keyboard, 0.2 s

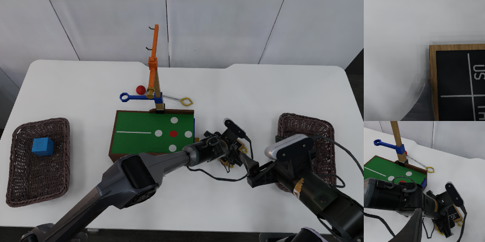R 194 565 233, -35 53 77, 91 0 42, 94. L 175 867 364, 38 85 38, 70 0 -71, 70. Camera 884, 1 88 48, 100 -1 0

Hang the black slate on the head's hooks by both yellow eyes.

L> d2 x41
